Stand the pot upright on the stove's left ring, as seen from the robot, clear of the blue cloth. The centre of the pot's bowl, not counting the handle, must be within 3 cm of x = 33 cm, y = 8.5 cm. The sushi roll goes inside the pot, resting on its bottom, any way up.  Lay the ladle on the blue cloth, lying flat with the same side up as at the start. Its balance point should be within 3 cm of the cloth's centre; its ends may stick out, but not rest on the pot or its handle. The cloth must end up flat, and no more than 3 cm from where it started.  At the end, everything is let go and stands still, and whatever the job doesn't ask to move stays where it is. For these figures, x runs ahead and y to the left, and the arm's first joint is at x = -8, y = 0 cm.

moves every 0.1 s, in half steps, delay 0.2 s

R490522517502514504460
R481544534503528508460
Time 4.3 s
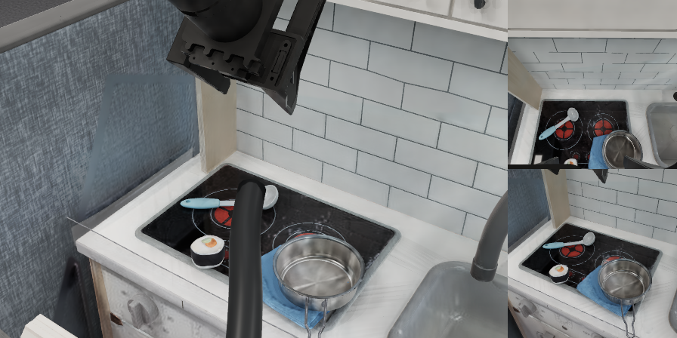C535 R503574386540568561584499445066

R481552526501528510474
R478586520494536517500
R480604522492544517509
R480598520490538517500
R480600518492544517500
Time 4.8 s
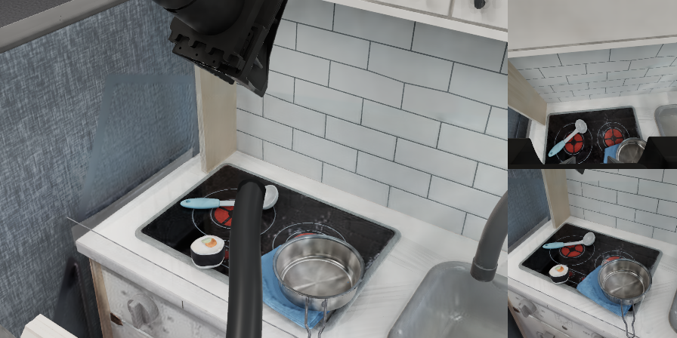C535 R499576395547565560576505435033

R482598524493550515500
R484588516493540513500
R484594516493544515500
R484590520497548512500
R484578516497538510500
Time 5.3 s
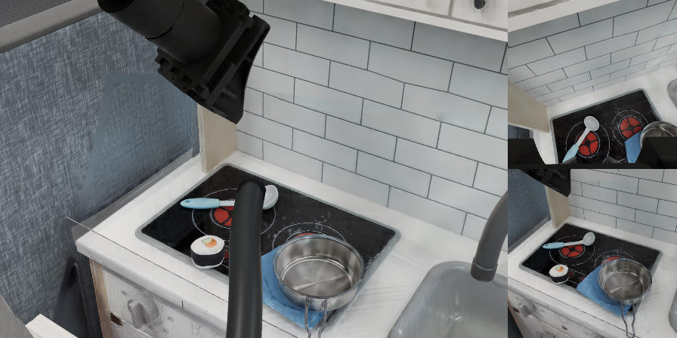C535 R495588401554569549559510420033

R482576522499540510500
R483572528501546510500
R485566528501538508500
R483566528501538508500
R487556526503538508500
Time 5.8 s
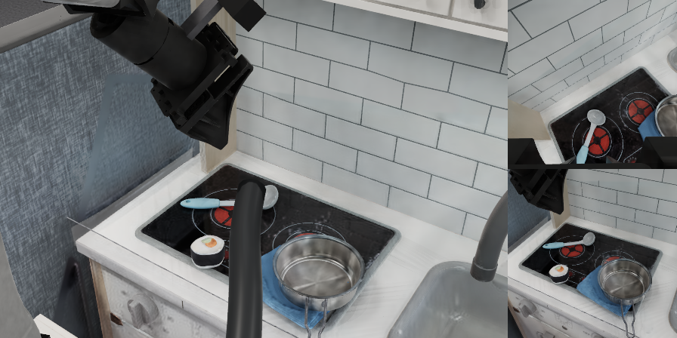C535 R489602408559573535537514408033

R485554528503538506500
R490546515501528506500
R491542511500526504500
R493538511500522504500
R491540511498520502500
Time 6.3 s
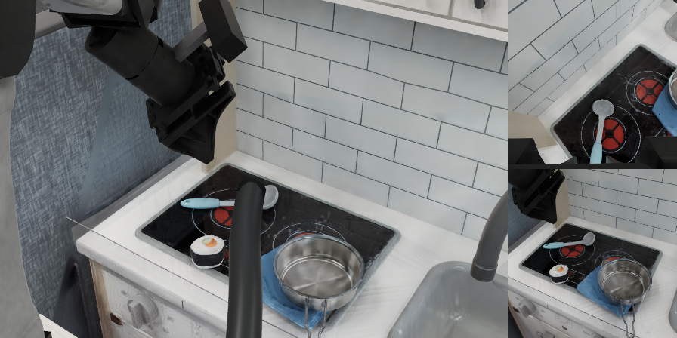C535 R487608412562574527521517404033

R491540507496516502500
R492538503494516503500
R492536503494514503500
R492536505496514502500
R490538503496512502500
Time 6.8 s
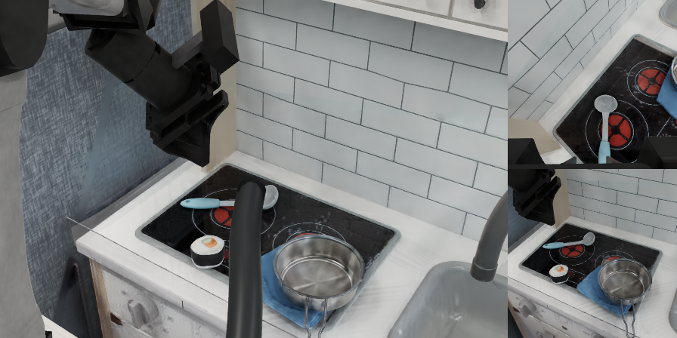C535 R486611415563575522511520403033

R494536499494510501500
R495532494492506501500
R497528492492504501500
R497524490492502499500
R497526490490502499500
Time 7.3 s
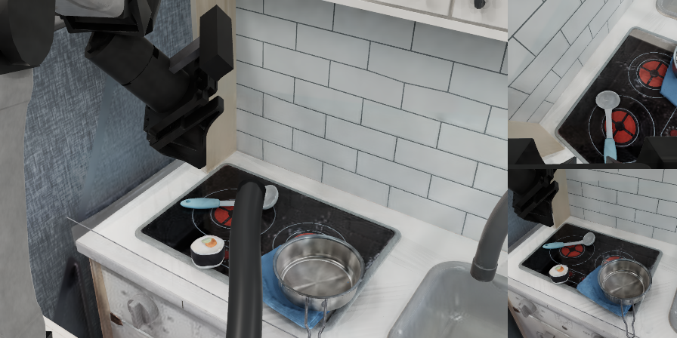C535 R485612417563575521506522403033

R497526490490502499500
R497522492492500501500
R497512494
R500504496
R500504496
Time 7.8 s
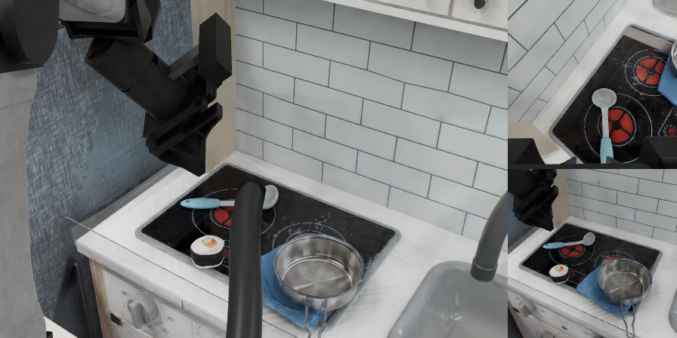C535 R485615416563575518506518402033

R500504498
R500504498
R500504498
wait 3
R501532494490500501500
R503562490482498502500
R503560490484498502500
R503550490486498501500
R501538492490498501500
R501532494492498501500
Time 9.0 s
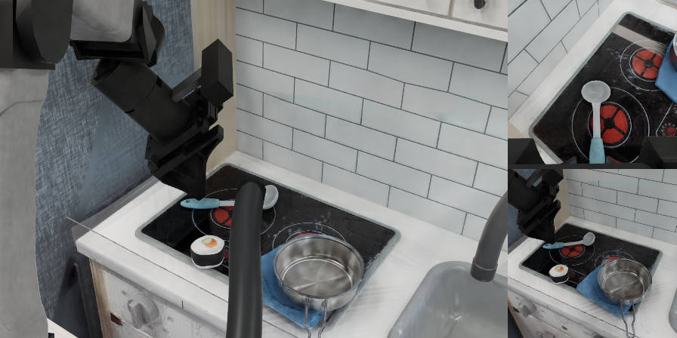C535 R484624414562577510506509401033

R502526496494500501500
R502512500
R502506502
R504506502
R504504502
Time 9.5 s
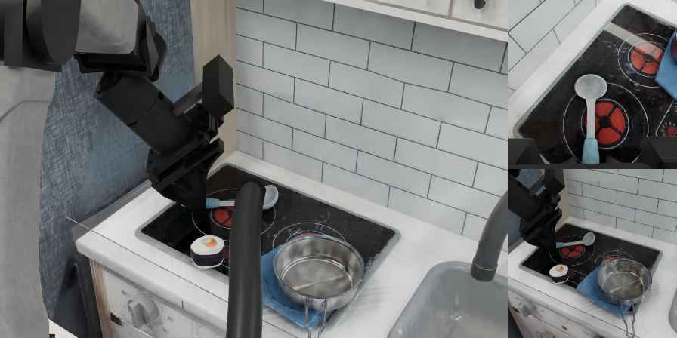C535 R484628413562578507506504400033

R504506502
R502506502
R502506502
R502506502
R502506502500500500475
R500506502500500500475
R498504502500500502488
R498504500500500502493
R498504500500500502493
R498504500500500502493
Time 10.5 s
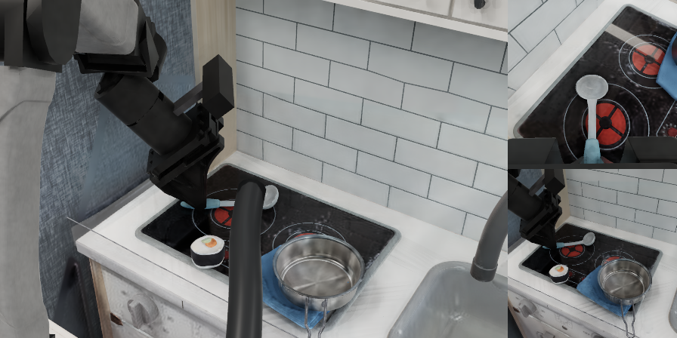C535 R484628413563578508507504400016

R498482498506500501490
R496460496512500501490
R495424492522500500490
R493390489532500499490
R487390487528484495490
R483410490519470494490
R475444476503456492490
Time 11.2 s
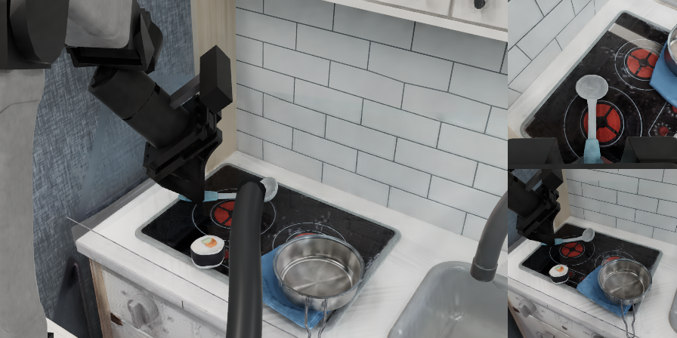C535 R484619413563576517508516402016

R466464465491448493490
R464468466491444491490
R465462472493442491490
R467466471493442491490
R467472471493442489490
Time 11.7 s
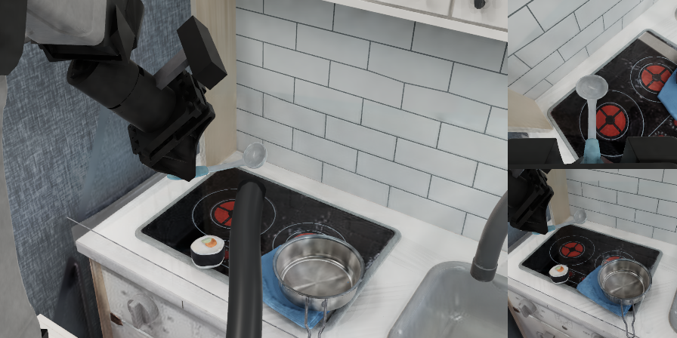C535 R480613410558572537538516409016

R467480471493440489490
R465486470493440489490
R465492470493440489490
R465496472493440491490
R467502475493440491490
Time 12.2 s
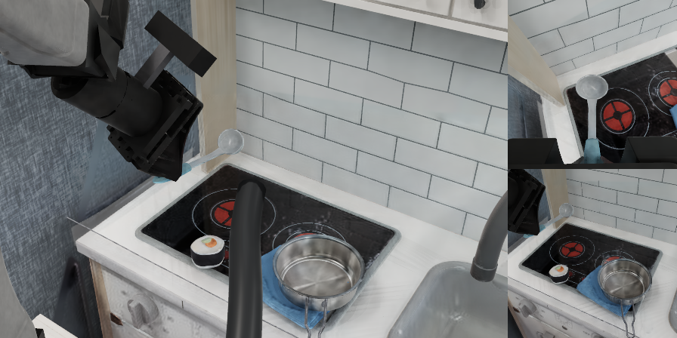C535 R475613407547571553567510427016

R469506477495440490490
R476510478495442490490
R477514476495444490490
R485520475491462493490
R491524475488476497490
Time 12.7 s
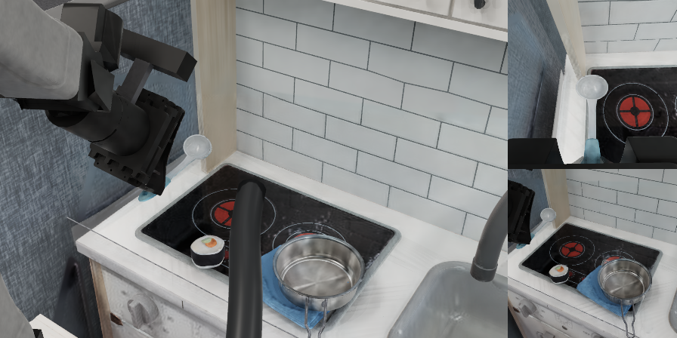C535 R470617405531572563587505451016

R494524481490488499490
R496530480488494499490
R498526480490496501490
R498520482492498501490
R498516482494498501490
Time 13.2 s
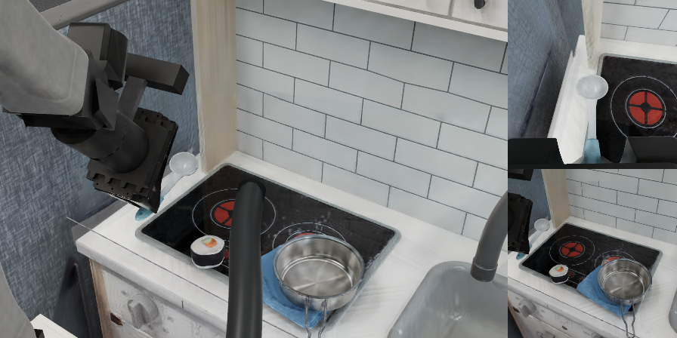C535 R469623403526576560591501459016

R500518482492498501490
R500520482492498501490
R500516484494498501490
R500510484
R500508484496498500490
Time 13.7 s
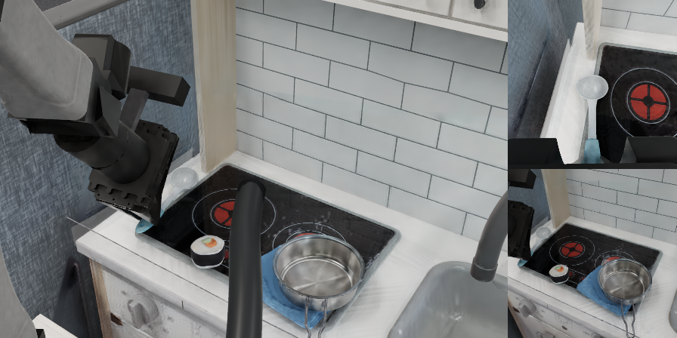C535 R469626402525578557591500460016

R500506484
R501506486
R501502486
R501502486
R501500488
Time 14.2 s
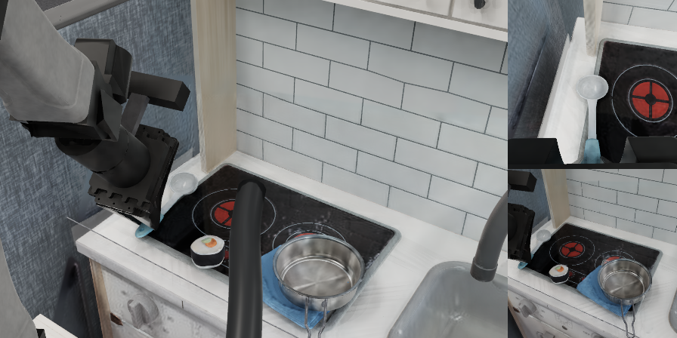C535 R469627402525579556592500460016

R501500488
R501498488
R503496492
R501496492
R501496494
R500496498
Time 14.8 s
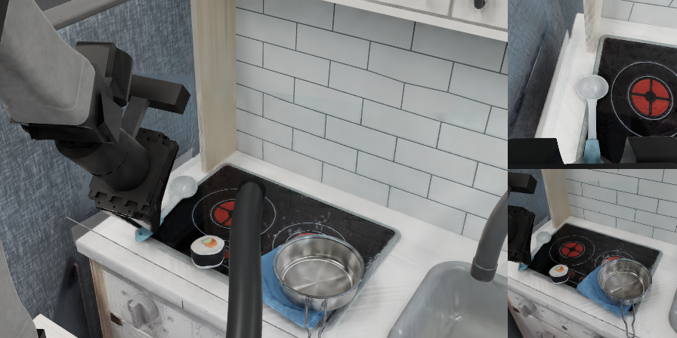C535 R469628401524579556592499461016

R500494500
R500496502
R500496502
R500496504
R500496504
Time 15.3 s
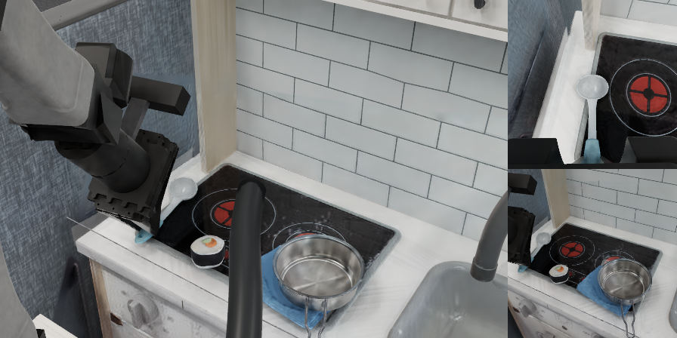C535 R469628400524580555592499461016

R500496504
R500496504
R500496504
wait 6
R500498502502500500516
R500498502502502500516
R500498502500502500514
hold
hold
hold
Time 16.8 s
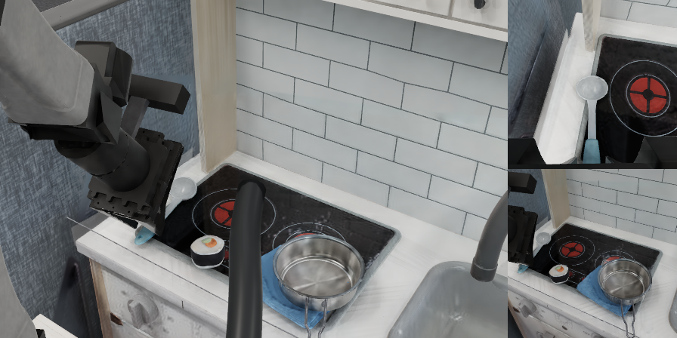C535 R469627400524579556592499461032

hold
R501478508508500499500
R502454516516500498500
R502428522524500498500
R502414522528500497500
R513436509518516500525
R525462493509530505525
R537480486501544508514
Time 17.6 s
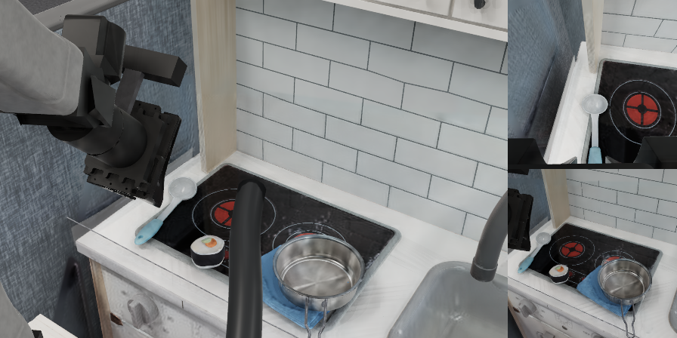C535 R469615402526571565591504458052

R545482485501552510500
R548478493505554510500
R548478495507556507500
R546486493505556508500
R543492491505556508500
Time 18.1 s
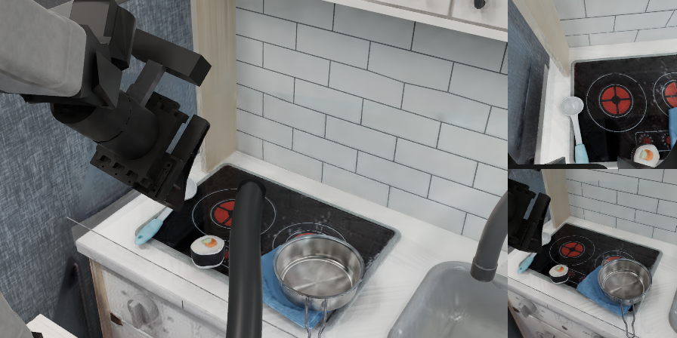C535 R476613398538575554576507436058

R545500489503556508500
R547508487501556510500
R535510492501540506500
R532510497501538506500
R528510495498534504500
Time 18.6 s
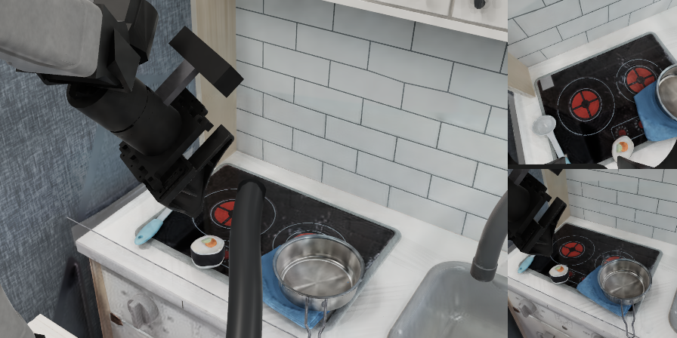C535 R483612394549578539550511414058

R530512495498534504500
R524510498500526502500
R520510500500524502500
R520510498498524502500
R522512496498524504500
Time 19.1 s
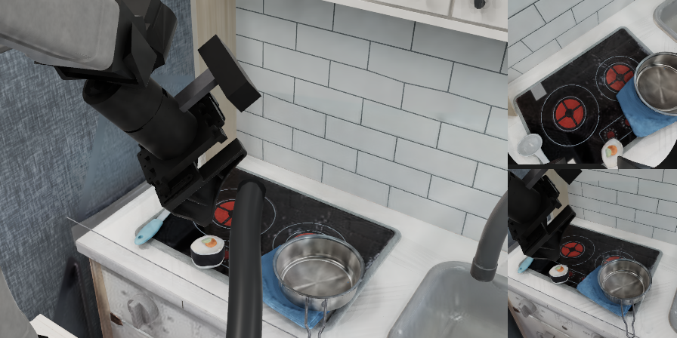C535 R486613393552579531535513407058

R524512496498526504500
R522510496498522502500
R516510500498516500500
R510508503498508500500
R508508503
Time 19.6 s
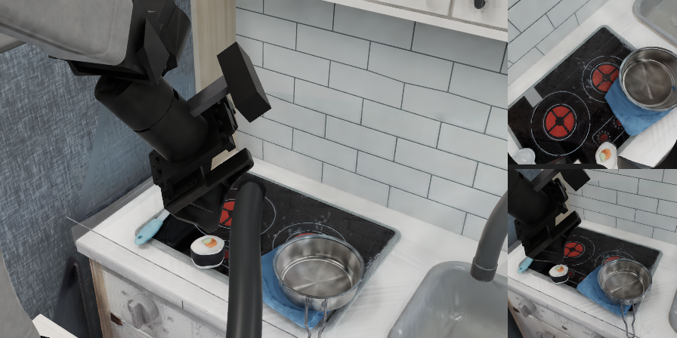C535 R489614391554581524523513404058

R508508503
R506508501
R506508499
R504504500
hold
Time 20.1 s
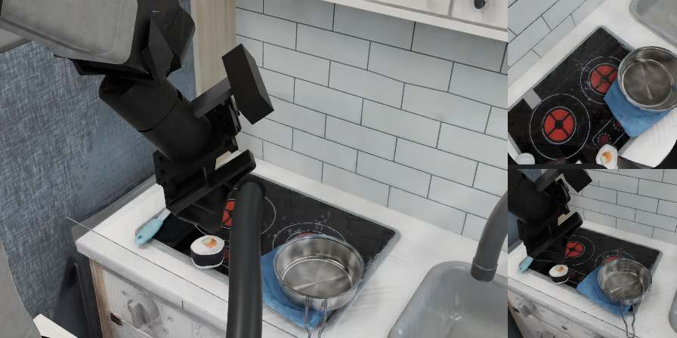C535 R489615391554581522521512403058

hold
hold
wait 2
R497530490490500501500
R496558480480500504500
R496556480480500504500
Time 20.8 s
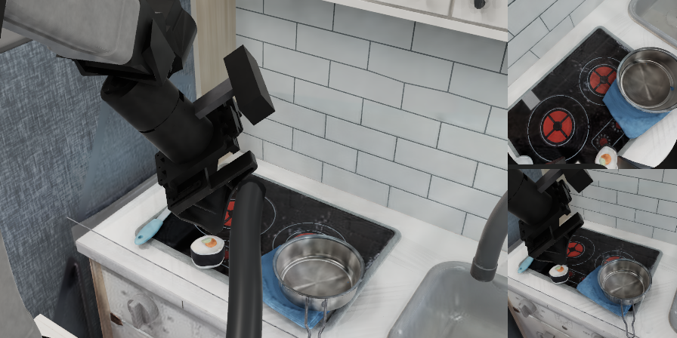C535 R490616391554581521521511403058

R494550481485500506500
R494542483486500505500
R494538483488500503500
R494530485490500503500
R495518488
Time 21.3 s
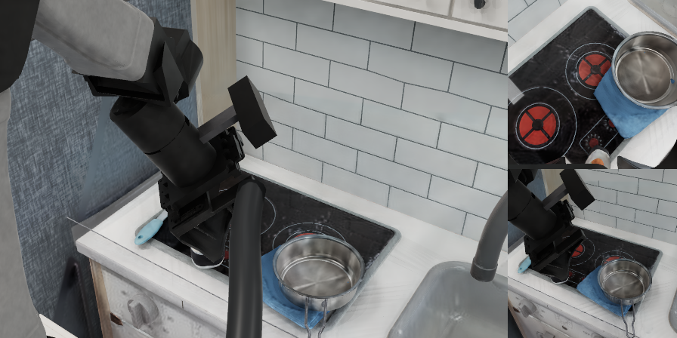C535 R489625388552585511520500402058

R497512490
R497510492
R497510492
R497510492
R497508492
R497508492
R497508492
R497508492498500500460
R497506492498500500460
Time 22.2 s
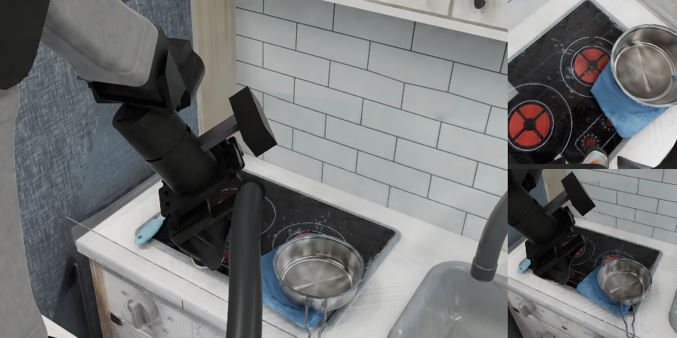C535 R489626388551585509520499402058

R497504494498500500471
R498502496500500500488
R498502498500500500489
R498502496498500500489
R500480504508500499490
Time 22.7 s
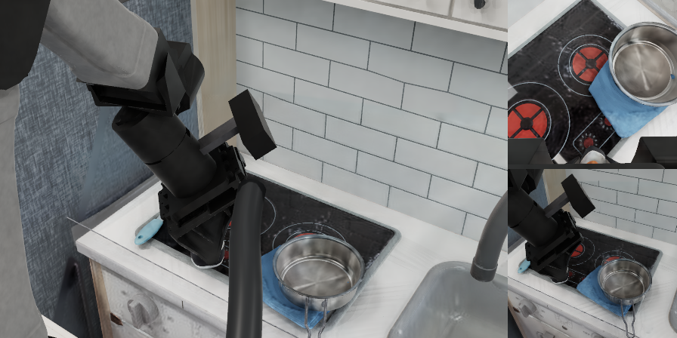C535 R489627387551585509520498402025

R501458512516500496490
R504418520527500493490
R507382531541500490490
R534394519533500490490
R558428496517500492490
R575460482504498496490
R577470482500492496490
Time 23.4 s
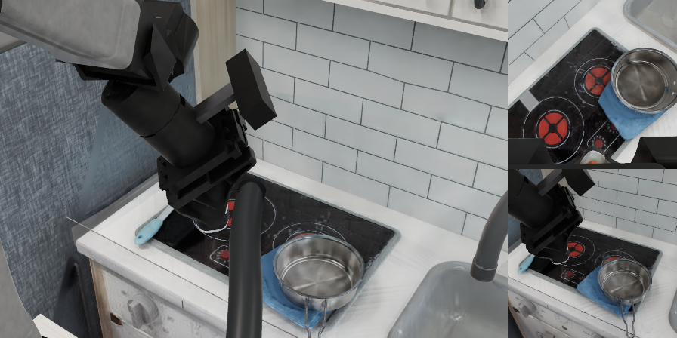C535 R494614388556580520517513402025

R577472486500490498490
R577474488498488496490
R556474498500488498490
R559480504500486496490
R569486503502488496490
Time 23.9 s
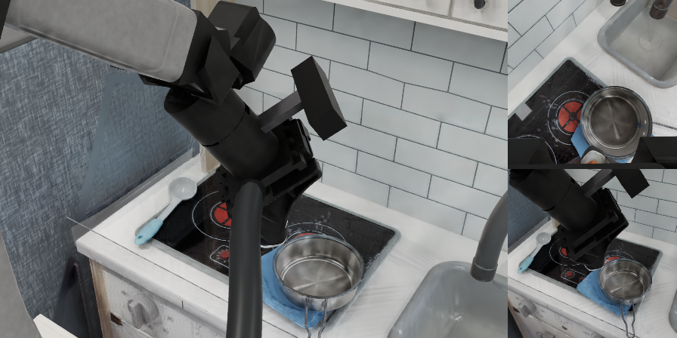C535 R509614380557581515515508401025

R580490498500490496490
R561488502500490496490
R537498510496488500490
R520508516496488504490
R516514516497490506490
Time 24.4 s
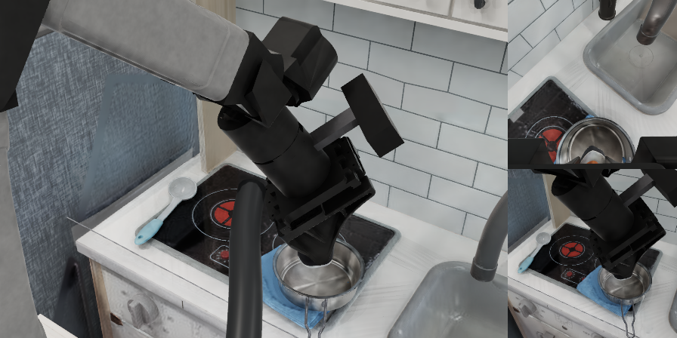C535 R520617376557581513516504401025

R516510514497494506490
R516498518500494502490
R516492520502494500490
R514492519502494500490
R512494519502496502490
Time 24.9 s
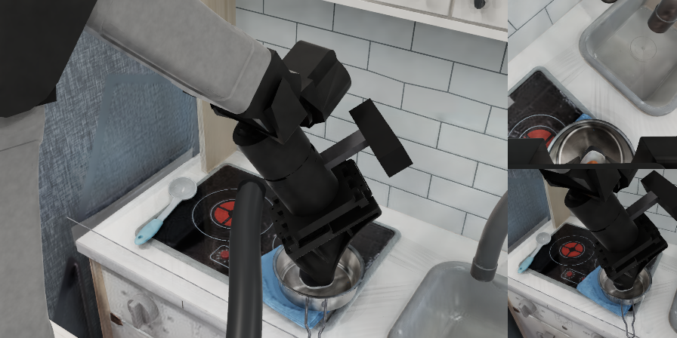C535 R520624375552585509518499402025

R512494519
R512496517502496502490
R510500515
R510502515
R507502513
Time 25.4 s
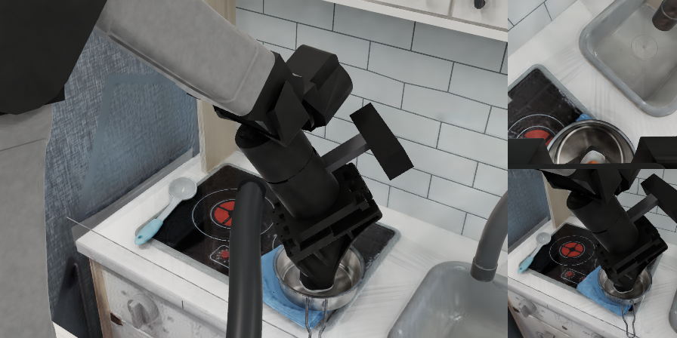C535 R520625376552585508519498402025

R507502513
R507502513
R507502513
R507500513
R507500513
R507500513
R507500513
R507502513502498504520
R507500513502498504520
R507498513502498502515
R506490515
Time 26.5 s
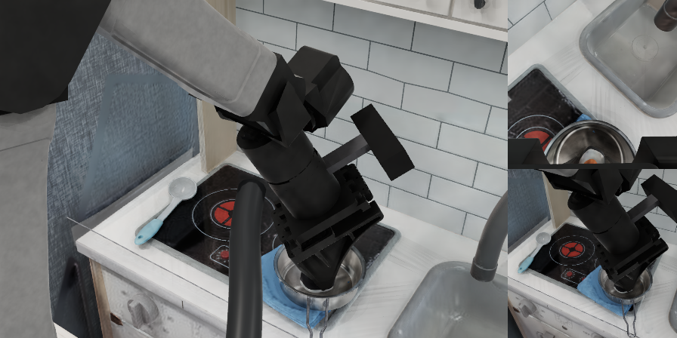C535 R521626375551586507519497402046

R503492512
R503492510
R503492506
R502492504
R505472506506498495500
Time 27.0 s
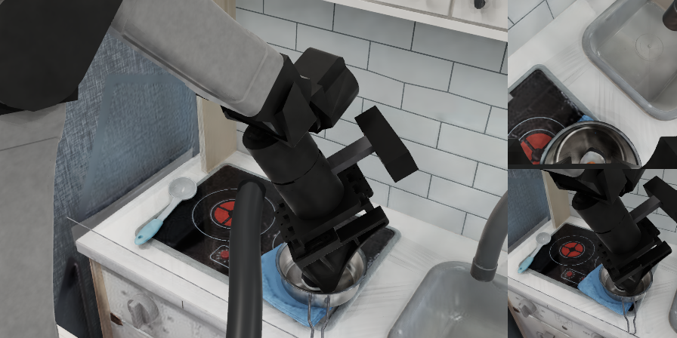C535 R521626377550586509519499402045

R509450509511498491500
R511422513518498484500
R514398515524500479500
R520402496522488478485
R523420473518476480485
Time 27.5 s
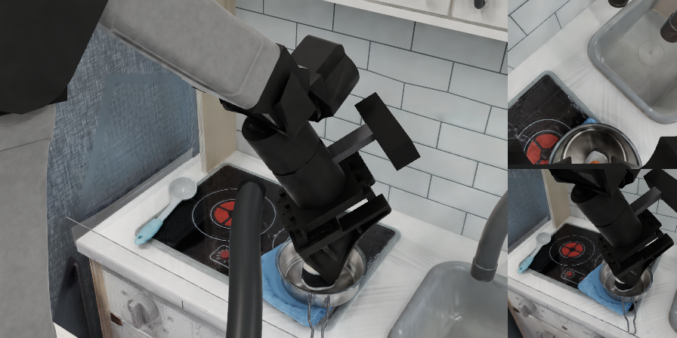C535 R523617379555582516521505402039

R524454457512466481500
R511488447503462488500
R493510456497464494500
R489520467498468496500
R488518477501474494500
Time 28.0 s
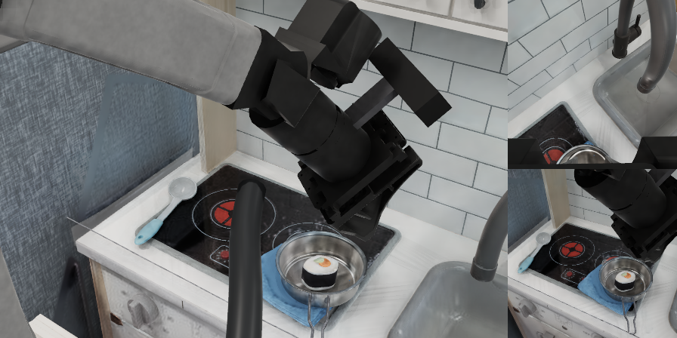C535 R530607374560573532536511407030

R490518479501478494500
R488518477500482496500
R490518477500484496500
R490516477502486496500
R490514479502488496500
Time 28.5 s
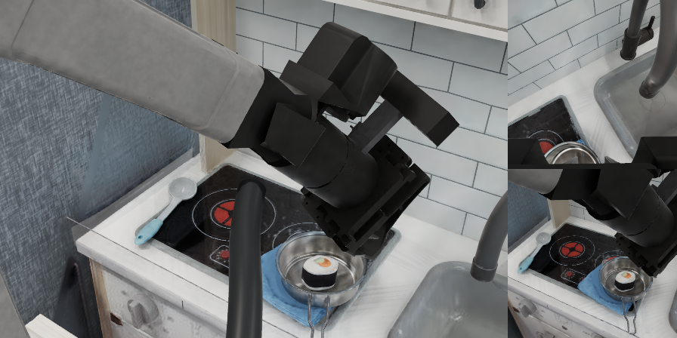C535 R531610372558570541548511413030

R488510483502490498500
R487506487500494498500
R487502487
R487504487
R487504487
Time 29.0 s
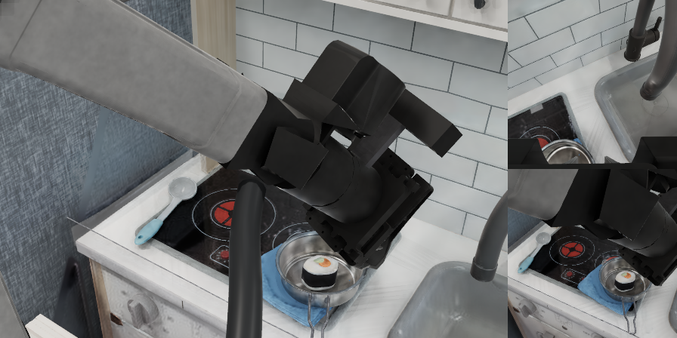C535 R531612371557569545553511416030

R487504487
R491502491
R495500494
R500500496
hold
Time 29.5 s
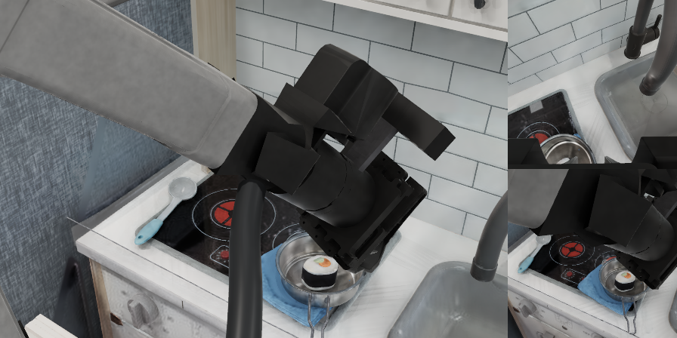C535 R530612370557569545553511416030

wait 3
R496528496495500509500
R491556493490500515500
R489570491488500519500
R487576491486500520500
R489556493490500515500
R491540495493500511500
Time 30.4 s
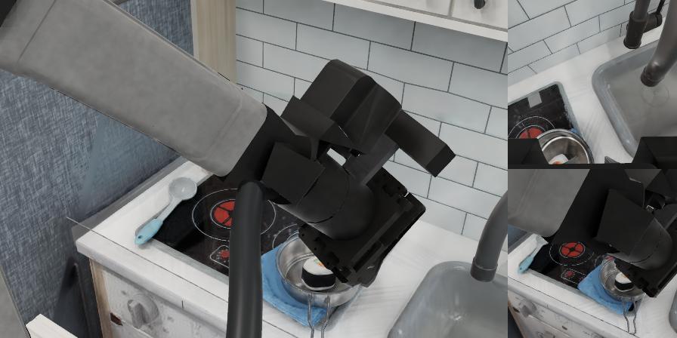C535 R528619368552575541552510415030

R494528497495500509500
R496524498497500506500
R496522498497500506500
R496522498497500506500
R494522499497500506500
R494522499497500506500
R496516498
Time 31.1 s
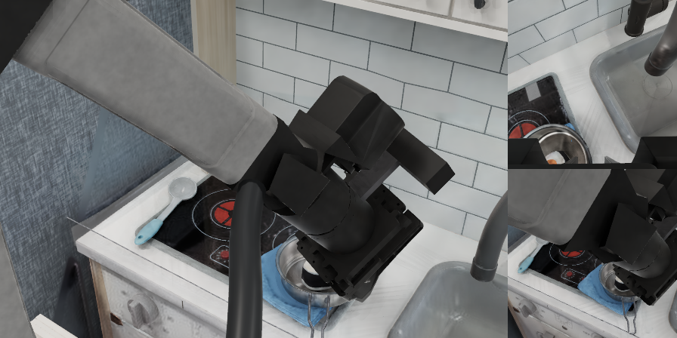C535 R528621368551576540552510415030

R498508500
R498504500500500502470
R500502500500500500470
R500500500500500500485
R500500500500500500495
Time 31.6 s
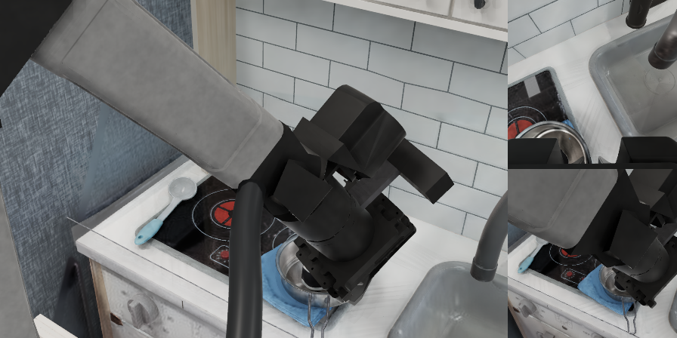C535 R527623368549578539552510415005

R500500500500500500495
R500500500500500500495
R504478504503500494495
R509456507507500489495
R513416509516500478495
R519378512523500467495
R497388532519504474495
R471422551513506487495
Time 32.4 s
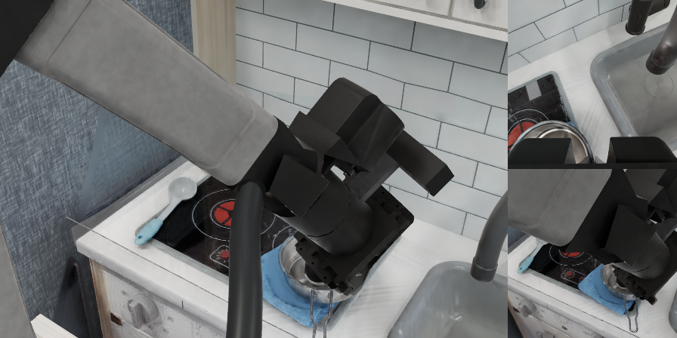C535 R529616369554572543553511416005

R458456559506508499495
R457460567508512501495
R467452572512518497495
R468450580512522495495
R466462578512522497495
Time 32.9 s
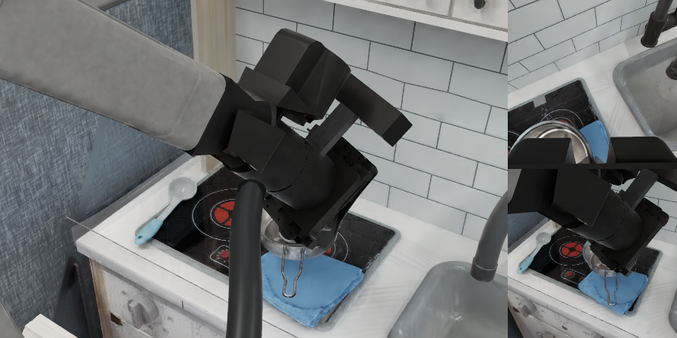C535 R519611378555571544553512416005

R466478576510524499495
R465486572510524501495
R483480552510520499495
R484484554510520499495
R478490561510520499495
